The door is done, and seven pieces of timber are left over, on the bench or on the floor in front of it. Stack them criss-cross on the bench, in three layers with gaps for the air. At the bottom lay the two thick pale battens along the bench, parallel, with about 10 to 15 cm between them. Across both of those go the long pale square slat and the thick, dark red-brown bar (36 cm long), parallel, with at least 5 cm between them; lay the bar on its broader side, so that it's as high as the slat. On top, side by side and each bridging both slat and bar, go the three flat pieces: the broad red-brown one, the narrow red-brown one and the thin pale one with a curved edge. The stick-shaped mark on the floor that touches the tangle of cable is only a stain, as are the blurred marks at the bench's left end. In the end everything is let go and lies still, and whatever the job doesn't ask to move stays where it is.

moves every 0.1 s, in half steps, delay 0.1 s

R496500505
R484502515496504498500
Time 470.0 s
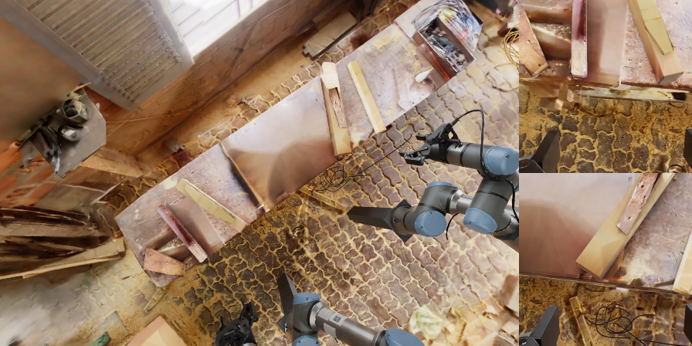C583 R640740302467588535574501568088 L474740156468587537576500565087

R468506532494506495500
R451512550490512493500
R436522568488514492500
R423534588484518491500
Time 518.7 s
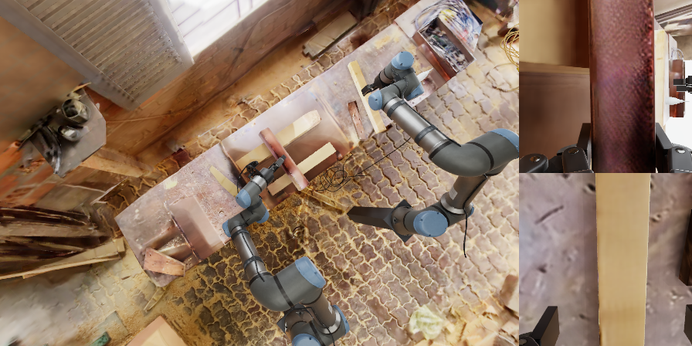C583 R650827392500600500406500467088 L529817303561541568535409523046

L498502499500500500538
L498502499500500500524
L498502499500500500511
hold
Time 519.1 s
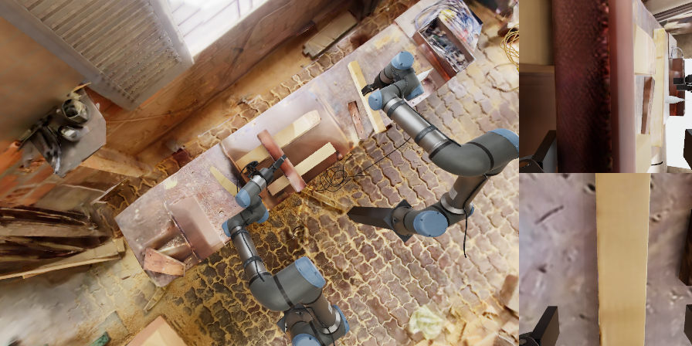C583 R650827392500600500406500467088 L529817303561541568535409522087

hold
L493496492
L486490483
L487490485
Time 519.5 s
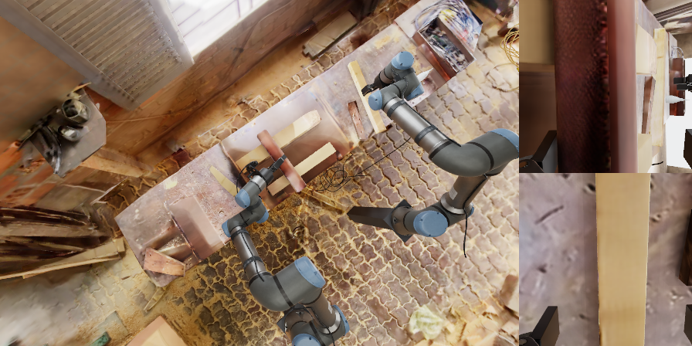C583 R650827392500600500406500467088 L529818302562541567535409523087

L487484485
L485486484
L479480477
L481482478
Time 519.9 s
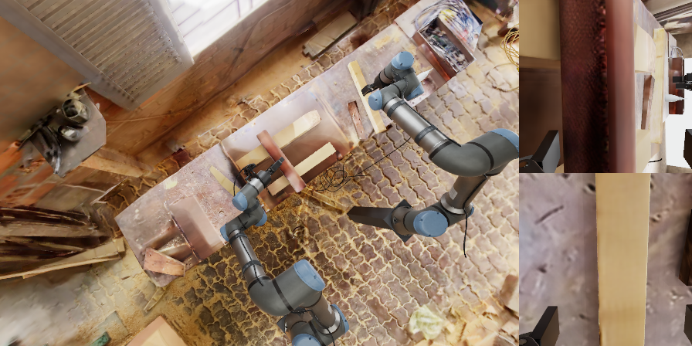C583 R650827392500600500406500467088 L526816299562541567535409523087

L481482478
L481482478
L479480477
L480482480
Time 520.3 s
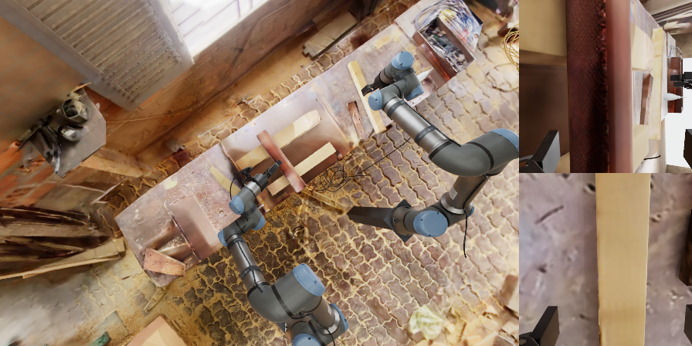C583 R650827392500600500406500467088 L522814295562541567535409523087

L482462485499500502500
L484444491
L463418485487498514500
L440408477478496523500
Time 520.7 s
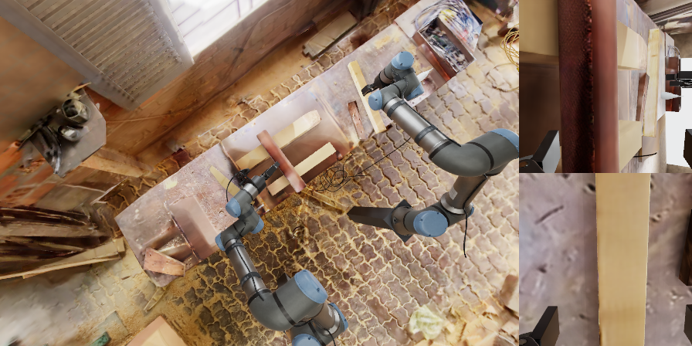C583 R650827392500600500406500467088 L519807293561542567536410524087

L420396468468494532500
L417398464469494530500
L414398463466494531500
L414400463466496531500
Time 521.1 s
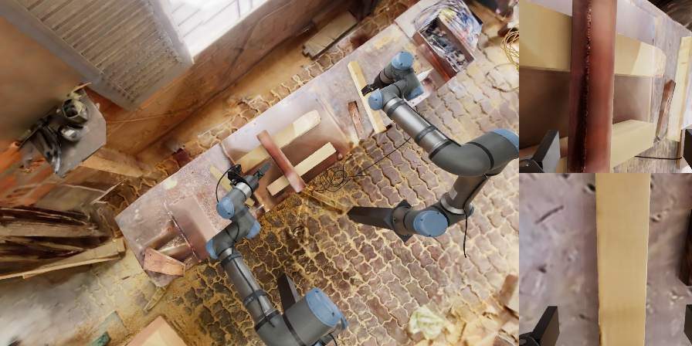C583 R650827392500600500406500467088 L504788286548566557551426544087

L414400463464496530500
L414400463465496528500
L417400464467494529500
L419404465468496527500
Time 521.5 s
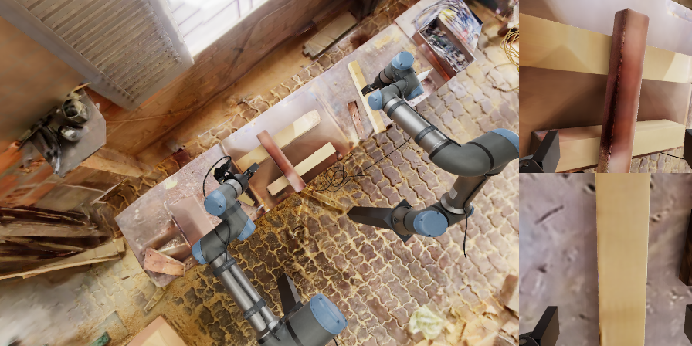C583 R650827392500600500406500467088 L490773280535583543560444558087

L449444477479498517500
L478476490490500507500
hold
hold
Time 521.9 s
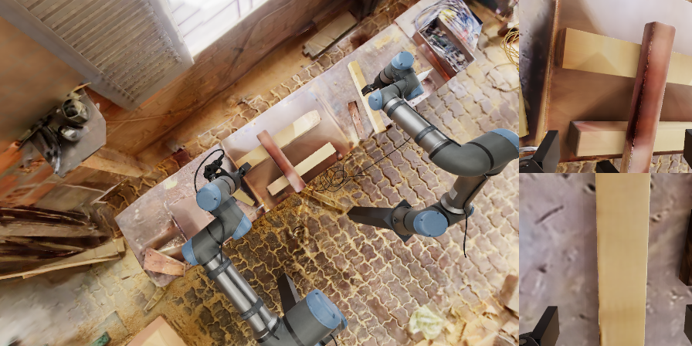C583 R650827392500600500406500467088 L482764277526590533564458564087

hold
L488532501496498505500
L458616501483496512500
L426724493469494521500
L406800475458494529500
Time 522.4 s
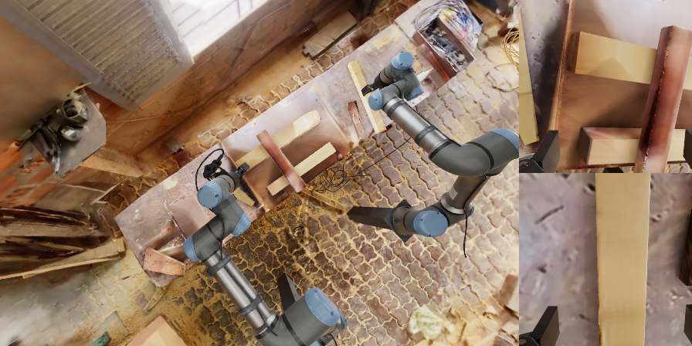C583 R650827392500600500406500467088 L477775277522593528565464568087

L438708476470496522500
L446700464470498522500
L457680460473498521500
L456688456471498520500
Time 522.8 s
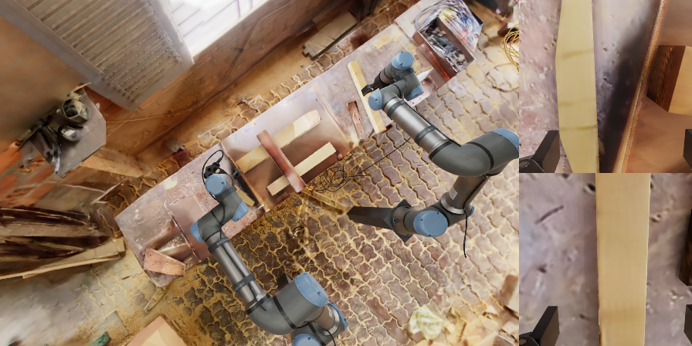C583 R650827392500600500406500467088 L465816272507599509566489574087

L482588476486498511500
L496522494
hold
L499496502
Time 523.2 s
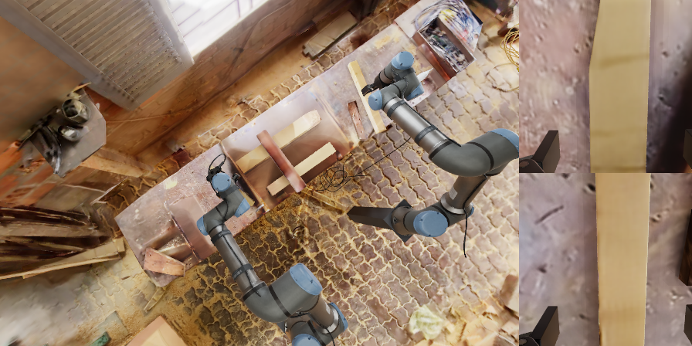C583 R650827392500600500406500467088 L461834267500600500566500575087

L500496500
L500496500
hold
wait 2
R498512499500500500476
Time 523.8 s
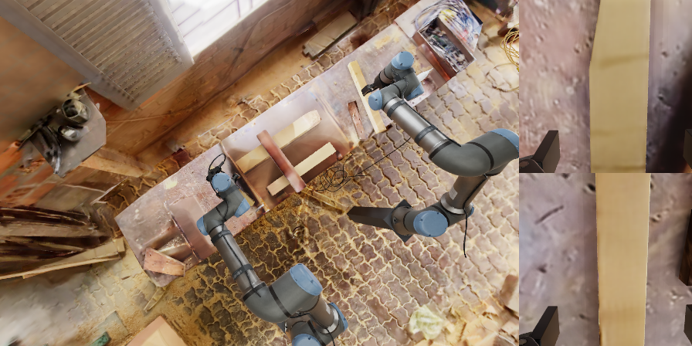C583 R650827392500600500406500467088 L461834268500600500566500575087

R495524498500500500476
R493526497500500500477
R496528498500500500493
R498530499
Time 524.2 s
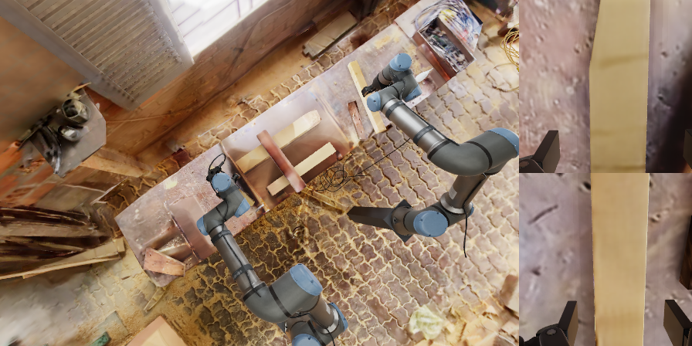C583 R649830392500600500406500467064 L461834268500600500566500575087

R501538498
R501538498
R501538498
R500534500
